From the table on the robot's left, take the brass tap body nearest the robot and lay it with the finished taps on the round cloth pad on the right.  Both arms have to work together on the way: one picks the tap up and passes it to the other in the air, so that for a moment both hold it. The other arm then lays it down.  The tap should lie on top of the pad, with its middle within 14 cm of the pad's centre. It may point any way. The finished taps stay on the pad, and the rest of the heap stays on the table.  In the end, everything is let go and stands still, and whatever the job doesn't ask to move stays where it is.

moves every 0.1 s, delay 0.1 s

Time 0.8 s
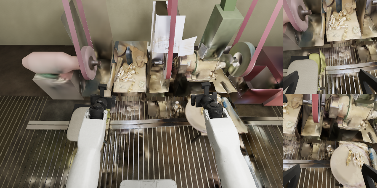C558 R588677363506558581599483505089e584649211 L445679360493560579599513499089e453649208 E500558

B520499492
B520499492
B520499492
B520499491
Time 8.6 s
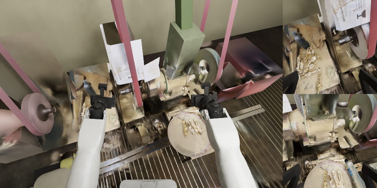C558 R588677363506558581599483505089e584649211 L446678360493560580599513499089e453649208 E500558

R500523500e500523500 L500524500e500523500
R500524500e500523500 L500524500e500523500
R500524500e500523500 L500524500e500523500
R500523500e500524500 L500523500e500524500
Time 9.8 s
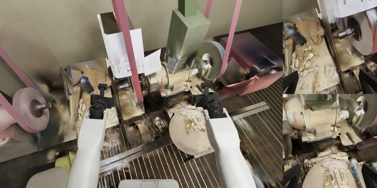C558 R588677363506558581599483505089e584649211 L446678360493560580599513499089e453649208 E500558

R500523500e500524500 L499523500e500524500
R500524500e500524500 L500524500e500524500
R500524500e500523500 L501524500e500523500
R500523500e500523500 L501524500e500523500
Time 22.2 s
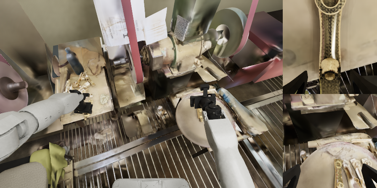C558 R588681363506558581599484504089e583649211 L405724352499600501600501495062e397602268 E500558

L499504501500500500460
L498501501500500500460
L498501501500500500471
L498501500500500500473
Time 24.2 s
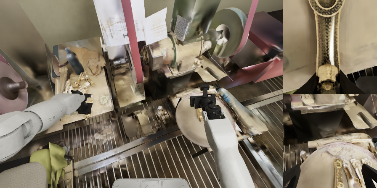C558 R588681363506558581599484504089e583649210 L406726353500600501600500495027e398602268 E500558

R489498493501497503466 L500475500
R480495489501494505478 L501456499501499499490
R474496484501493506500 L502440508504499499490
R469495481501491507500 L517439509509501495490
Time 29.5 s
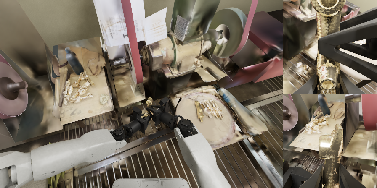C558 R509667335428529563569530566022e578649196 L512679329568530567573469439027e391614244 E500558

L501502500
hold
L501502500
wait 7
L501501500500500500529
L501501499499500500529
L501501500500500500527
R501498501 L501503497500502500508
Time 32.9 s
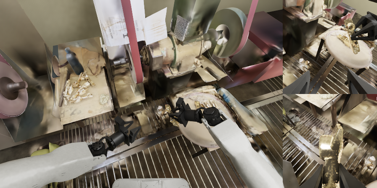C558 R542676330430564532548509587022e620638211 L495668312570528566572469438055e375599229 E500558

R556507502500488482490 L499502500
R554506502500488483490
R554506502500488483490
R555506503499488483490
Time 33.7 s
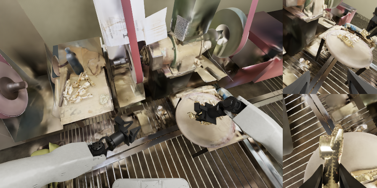C558 R580684327458590508514498599022e647616225 L494668312569528566572469438055e375599229 E500558

R555504504500489483490
R555506504500489484490
R555509505500489484490
R553521504500489483490
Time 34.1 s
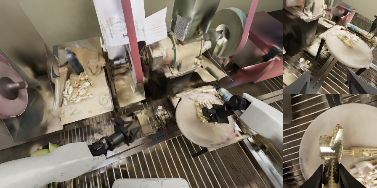C558 R599688326477597500495499600022e653608229 L494668312569528566572469438055e375599229 E500558

R550530503500490484490
R538542503500493488490
R527550504500496492490
R511544506501498496490
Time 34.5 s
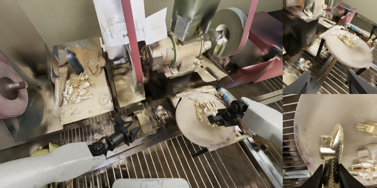C558 R617702325497600497481502598022e653607232 L494668312569528566572469438055e375599229 E500558

R501536504
R499516506
R502504507
R505497507
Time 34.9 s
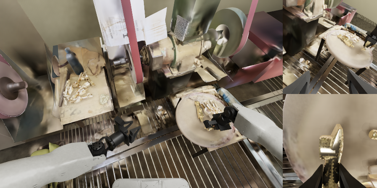C558 R616715324498600496479503598022e648613233 L494668312569528566572469438055e375599229 E500558

R507496507
R507497507
R506498505
R503500502
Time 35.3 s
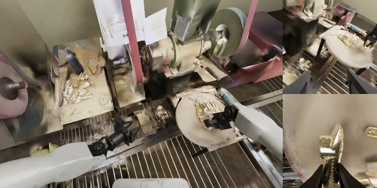C558 R617713326498600497479502598022e648613233 L494668312569528566572469438055e375599229 E500558

R501502500
hold
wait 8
R500509499
R500517499
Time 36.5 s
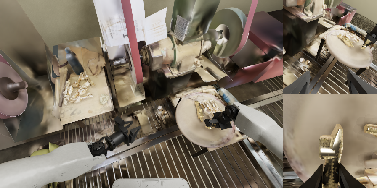C558 R617713326499600498480502598022e648613234 L494668312569528566572469438055e375599229 E500558

R498525499
R495531497
R494526498
R494518501
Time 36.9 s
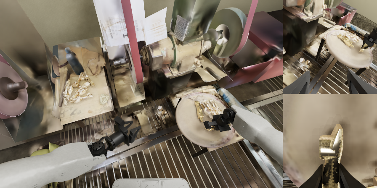C558 R619722325500600498481502598022e645616234 L494668312569528566572469438055e375599229 E500558

R496512502
R499510502
R500506502
R498503502
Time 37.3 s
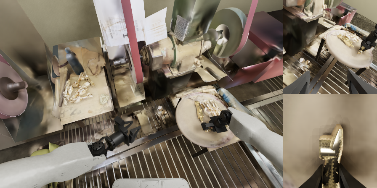C558 R617726325499600498481502598022e642619235 L494668312569528566572469438055e375599229 E500558

R499502501
R499502500
R499502500
R499502500
R499502500
R499502500
R499502500
R499502500
R499502500
hold
R499502500
R499501500500500501525
R499501500500500501525
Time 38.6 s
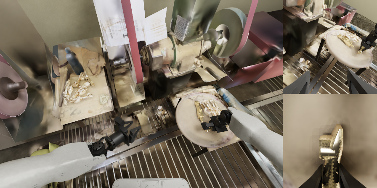C558 R618727326499600498480502598023e642619235 L494668312569528566572469438055e375599229 E500558

R500502500500500501523
R501502499500501500506
R500503498
R500502498
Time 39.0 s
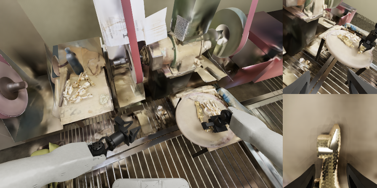C558 R618726327499600499480501598045e642618235 L494668312569528566572469438055e375599229 E500558

R500502498
R500491499
R501479499
R500463500
R507453499
R507448499
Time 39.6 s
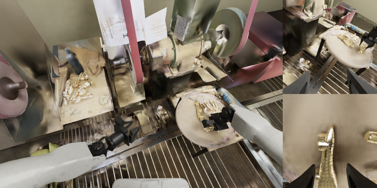C558 R616716327498600499480501598045e646615234 L494668312569528566572469438055e375599229 E500558

R505449498
R503461497
R503471496
R502487496
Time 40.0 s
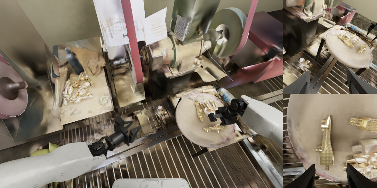C558 R617697328498600500480500598045e654607232 L494668312569528566572469438055e375599229 E500558

R502498496
R500503496
R500503496
R500503496
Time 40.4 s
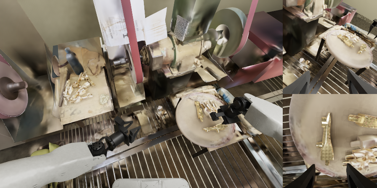C558 R618694328499600500480500598045e655605232 L494668312569528566572469438055e375599229 E500558

R500503497
R499502499
hold
hold
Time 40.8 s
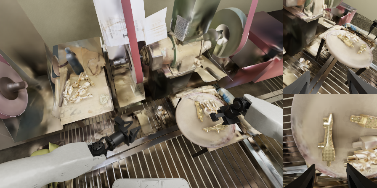C558 R618695327499600499480500598045e655605232 L494668312569528566572469438055e375599229 E500558

hold
hold
hold
hold
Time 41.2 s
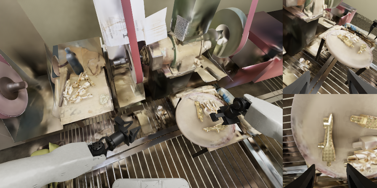C558 R618695327499600499480500598045e655605232 L494668312569528566572469438055e375599229 E500558

hold
hold
hold
hold
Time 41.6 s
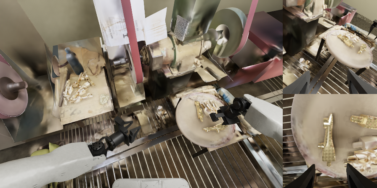C558 R618695327499600499480500598045e655605232 L494668312569528566572469438055e375599229 E500558

hold
hold
hold
hold
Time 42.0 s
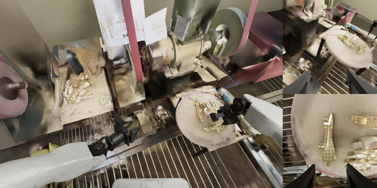C558 R618695327499600499480500598045e655605232 L494668312569528566572469438055e375599229 E500558

done
